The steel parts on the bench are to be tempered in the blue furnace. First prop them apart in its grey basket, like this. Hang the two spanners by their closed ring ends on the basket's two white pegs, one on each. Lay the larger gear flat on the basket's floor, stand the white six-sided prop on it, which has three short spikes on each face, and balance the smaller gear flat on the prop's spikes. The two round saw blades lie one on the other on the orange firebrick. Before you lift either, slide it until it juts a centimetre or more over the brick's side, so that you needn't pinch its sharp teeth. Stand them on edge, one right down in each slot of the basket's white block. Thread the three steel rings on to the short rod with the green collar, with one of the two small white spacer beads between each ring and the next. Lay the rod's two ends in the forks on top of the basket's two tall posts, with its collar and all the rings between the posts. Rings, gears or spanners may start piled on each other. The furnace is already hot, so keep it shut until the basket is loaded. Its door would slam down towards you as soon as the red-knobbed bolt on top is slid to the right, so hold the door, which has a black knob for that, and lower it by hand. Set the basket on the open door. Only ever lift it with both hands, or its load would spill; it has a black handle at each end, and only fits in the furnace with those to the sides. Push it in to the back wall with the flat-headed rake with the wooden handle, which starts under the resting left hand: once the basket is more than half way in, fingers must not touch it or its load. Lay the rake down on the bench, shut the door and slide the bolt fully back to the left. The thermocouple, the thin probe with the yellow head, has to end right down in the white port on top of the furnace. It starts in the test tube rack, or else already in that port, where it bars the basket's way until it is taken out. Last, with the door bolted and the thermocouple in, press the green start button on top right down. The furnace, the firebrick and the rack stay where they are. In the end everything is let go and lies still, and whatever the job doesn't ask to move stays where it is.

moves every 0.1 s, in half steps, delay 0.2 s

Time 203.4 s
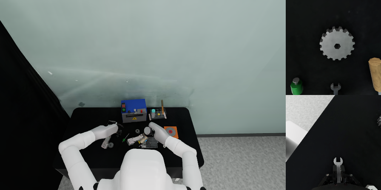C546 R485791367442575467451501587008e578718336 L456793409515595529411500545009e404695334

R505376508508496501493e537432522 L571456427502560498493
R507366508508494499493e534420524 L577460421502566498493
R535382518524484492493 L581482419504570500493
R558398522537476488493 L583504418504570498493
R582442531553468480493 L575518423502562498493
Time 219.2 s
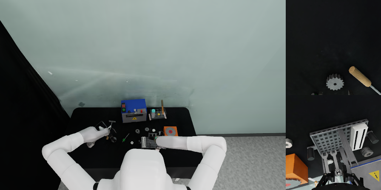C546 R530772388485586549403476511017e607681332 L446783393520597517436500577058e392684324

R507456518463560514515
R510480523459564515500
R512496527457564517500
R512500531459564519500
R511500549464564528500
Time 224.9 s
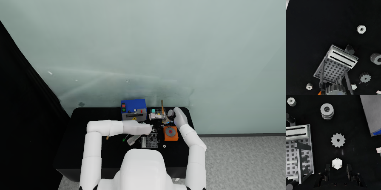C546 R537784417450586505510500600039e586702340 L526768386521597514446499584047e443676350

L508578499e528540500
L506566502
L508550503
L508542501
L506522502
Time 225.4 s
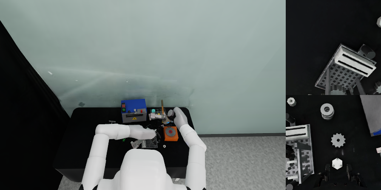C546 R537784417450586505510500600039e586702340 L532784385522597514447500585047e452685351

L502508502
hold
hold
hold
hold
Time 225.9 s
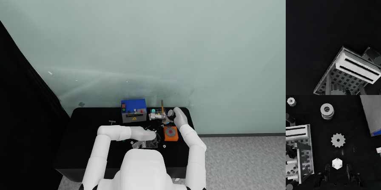C546 R537784417450586505510500600039e586702340 L532789386522597514447500585047e454688351

hold
R494526500 L502508502
R486552501 L502516502
R486556495 L500518500
R492546497 L500516498
R498524500 L500508498
R500512496
R504504498500500500461 L500500500500500502514e498510498
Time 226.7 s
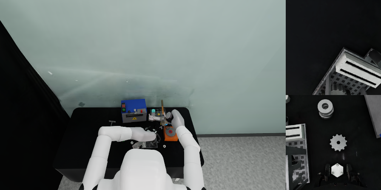C546 R534792418449586505510500600039e578706341 L533792386522597514447500585047e455690350

R504504498500502500461 L500500500500500502508e498510498
R504504498500502500474 L502500500500500500506
R502504498498500500475
R502504498498500498475
R500504498500500498475
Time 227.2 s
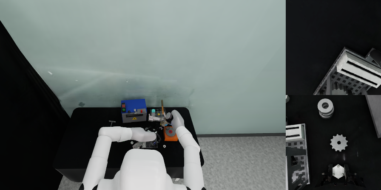C546 R534793418449586505510500600026e579707341 L533792386522597514447499585055e455691350

R502478498 L498480500
R502452500 L498460500
R503410512 L494434494
R499386516 L487420491
R498374498502508502490 L481398489502504496500
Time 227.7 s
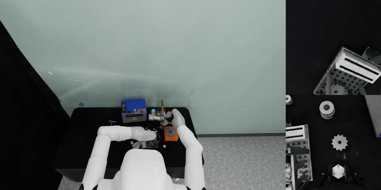C546 R535787417450587504510501599026e583704340 L532787385521597514447499585055e452688351

R496372474502514502490 L479382485504506494500
R497414430502522502490 L473374486504506494500
R492460440504516502490 L486422493502504496500
R494486410500520502490 L484422495504502496500
R493500388500534502490 L453420493505508490500e426442475
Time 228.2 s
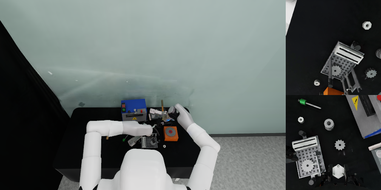C546 R535763411451587511523500597026e603693333 L527762382524596514450500586055e439674350

R495516364500534502490 L426410507509514483500e391442459
R491558398498520502490 L400460541511514483500
R492590440498510502490 L402498563511516481500
R490588477 L416554568505510486500
R487572491 L436588566501506492500
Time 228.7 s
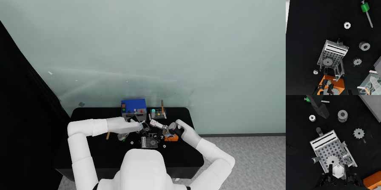C546 R534770388455586524546499589026e618700317 L512746386538591517461499592055e421666343

R486552505 L456602555500504496500
R486544507 L463598551500502496500
R490524507 L476578534500504496500
R496508500 L481558523
L493528511
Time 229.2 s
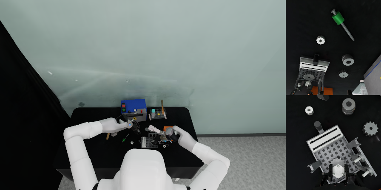C546 R531785386455586523547501588026e615707317 L500766401546587517466499594055e415675342

L498512502
hold
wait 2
R498506504
R496512504
R496516502
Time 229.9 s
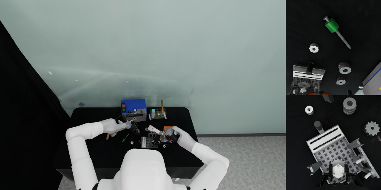C546 R531786387455586524547501588026e615707317 L498771404547587517467500594055e416678343

R498514500
R500508500
R500504498
R498502500500500498514 L521500513498486504500
R498502500500500498509 L542500527495472508500
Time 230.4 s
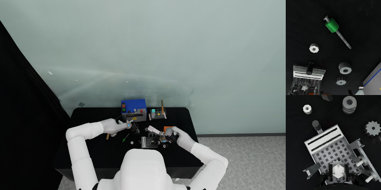C546 R531788387455586524547501588026e614708318 L498771404547587517467500594055e418679344

R498500498500498500507 L577496541493456511500
L592498556491442515500
R504478500 L589530542491454511500
R506458498 L572560533492466507500
R522432495498510500500 L537566520492474507500
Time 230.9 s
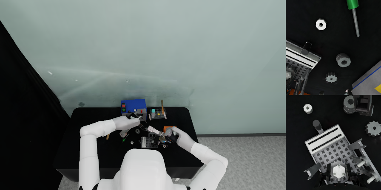C546 R531788387455586523547500588034e614708318 L511772414530592526436500577055e434684349

R537418490496518498500 L529546510496484504500
R562414502494542494490 L512522505498494502500
R579416511488564493490 L506508500
R589450538485574491493
R593482568483578491500
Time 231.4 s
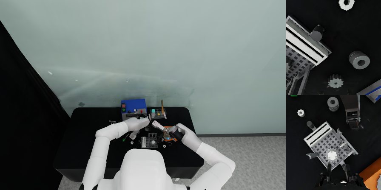C546 R539773386462589527562502579031e619704313 L520783418522594526424500565055e452694350

R597506596481580491500
R602514616481582489500e455472573
R588524622485570491500e443466584
R570528614491548491500
R539526578492530495500
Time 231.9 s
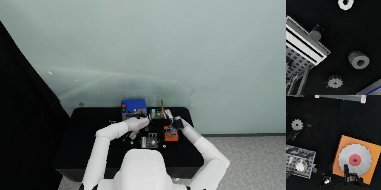C546 R560769402488595529596505526025e614706319 L519783418522594526424500565055e452694350

R526520552494522496500
R512508527498512498500
R503502510e497486508
Re504486502
hold
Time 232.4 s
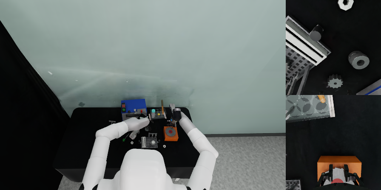C546 R571775420500597526600500499025e602704331 L519783418522594526424500565055e452694350

hold
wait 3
R500510502 L502524504
R500520504 L505550508
R500526504 L502554504
R498528504 L502544502
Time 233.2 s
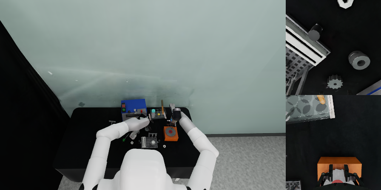C546 R571775421500597526600500498025e602702332 L520786419522594526425500566055e453695350

R498518494e504488502 L500522502
R499508484e516482495 L500508500
R505498482 L500500502502498500460
R503500480 L500500502502498500460
R498502474 L502500498500500500460
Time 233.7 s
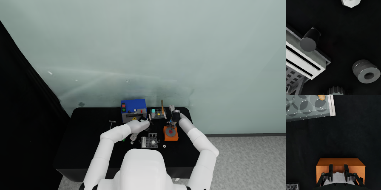C546 R571779420500597526600500498025e602702332 L520793419522594526424499565049e458699349

R498506470 L500500500500500500461
R498506468 L500500500500500500461
R498504468e525490484 L500500500500500500461
R499504478e515488491 L500474500
R501504490 L500450500
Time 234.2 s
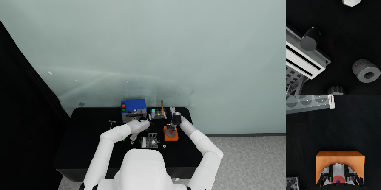C546 R571779414500596526600500498025e607701328 L520793419522594527424499565040e457698349

R502484498 L502414502
R500464502 L504394500
R500470506 L509374491
R498486504 L511368483
L524402444502498498490
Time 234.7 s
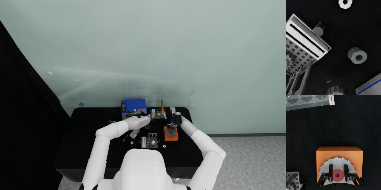C546 R571775412501597525600500498024e609699328 L520776417521594526424499565040e451691351

L534440410
L542476379500500498490
L542490377502498500490
L533534398
L525570420500500500490
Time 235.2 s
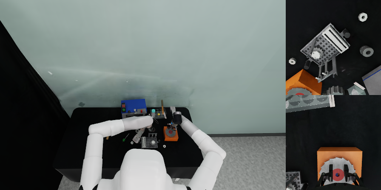C546 R571774412501597526600500498024e609698328 L527760398521594527422499562040e443683351

L511586455
L509578479
L506558502
L507546508
L507524508e510524497
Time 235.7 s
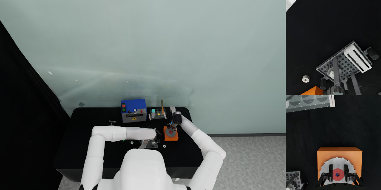C546 R571774412501597526600500498024e609698328 L532775385521594528421499562040e445690351

L502508502e502516498
hold
hold
hold
hold
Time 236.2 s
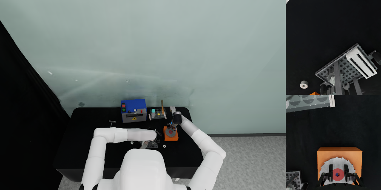C546 R571774412501597526600500498024e609698328 L533779386520594527421499561040e446694350

R500502502500484498500 L500514502
R500502504500468494500 L500532502
R502500504499464490500 L500534500
R498500504499464490500 L500526498
R498502504501464490500e497470510 L502512498
R500502504501464490500e497460512 L502506498
R506498506501464488500 L502502498500502500514
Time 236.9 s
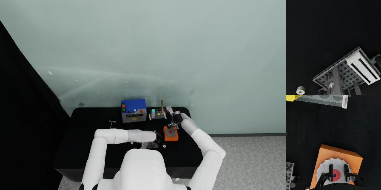C546 R571775413499597526596494527024e608697329 L532784387520594528421499561040e447696350

R504498504499464490500 L502502500500502500508
R500500504499464490500 L500502500498500500506
R502500506501464488500e487450515 Le498512498
R502500506501462488500e485448515 L500482496e492504499
R506498506501462486500 L500462496
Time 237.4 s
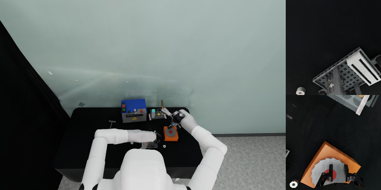C546 R571775414499597526581486557024e607688331 L533785387520594527421499562048e447696350

R504498506501464488500 L490438495
R502500504499464490500 L480422493
R504500504499462490500 L460404501498500502483
R502500506501462488500 L448392507494498504483
R502500506501464488500 L431390519494498506489
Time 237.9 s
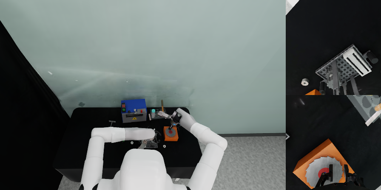C546 R571775415499597526559480578024e604679334 L530775384520594526421500561048e443693350

R500500504499464490500 L423394519494498506500
R504500504499462490500 L399428523491496509500
R504500504501462488500 L385458524489496509500
R502500504501464488500 L371484525487494511500e436462474
R500500504499464490500 L369494521485494511500e442466474
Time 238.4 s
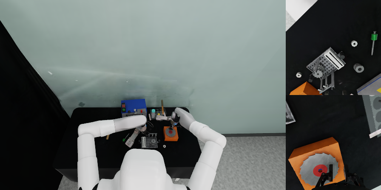C546 R571775416499597526523475594024e601675335 L509751386513598517420500560031e428677348

R502500504499462490500e500506500 L379528520487494511500
R504500504499462488500e504510500 L393558519489494511500
R498504502499464490500 L416596510489496509500
R498504502499464490500 L434612506490496505500
R500504502499464490500 L450614499490498503500e494558496
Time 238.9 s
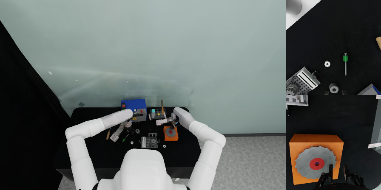C546 R571775417499597526488474596024e600674336 L480757391503600507418498558031e416677343

R502500504501464490500e502508500 L456606499492498503500e502542498
R502500504499464490500e504512498 L464580500494498504500
R498504500499464492500 L474562496494498504500
R500504502499464490500 L488532499
R502504502499462488500 L496512498e509478507
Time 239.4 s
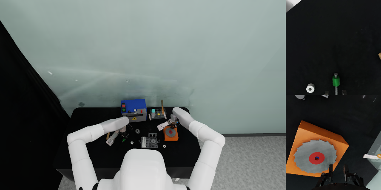C546 R571775418499597526458476588024e600674336 L469780392500600502417499556031e415689342

R502500506501462488500 Le511464509
R502500504501464490500e502512500 L494496504
R500500504499464490500e504514500
R498504502497464490500
R500504504499464490500 Le511468507
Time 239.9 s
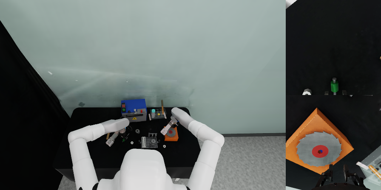C546 R571775419499597526426482565024e599674337 L468784392499600501417499556031e417686343

R502502504501464490500 Le515460509
R504500504501464490500 L494496504
R500500504499462488500e500510502
R502500504499462488500e500514502
R498504502499464492500 Le514466505
